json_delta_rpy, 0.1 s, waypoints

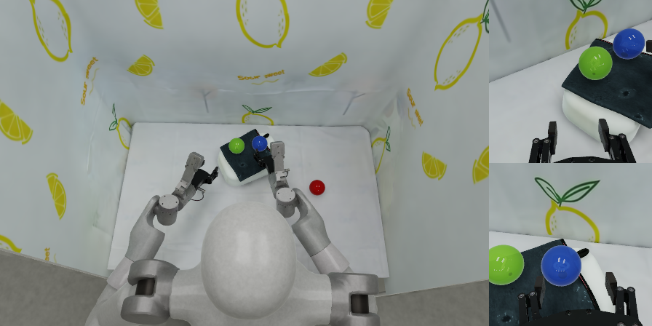R 513 -45 138, 89 21 -40, 23 -97 0, 69. L 441 167 134, 79 -36 -50, -41 -91 0, 49. Camera -43 8 1288, 40 2 -92, 5 -100 -1

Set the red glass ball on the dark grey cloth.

{"right": {"position": {"x": -66.2, "y": -83.2, "z": -30.0}, "rotation": {"roll": -0.4, "pitch": 2.1, "yaw": -11.7}, "grip": 1.00}, "left": {"position": {"x": 0.8, "y": -0.1, "z": 0.4}, "rotation": {"roll": 0.2, "pitch": 0.1, "yaw": -0.3}, "grip": 0.70}}
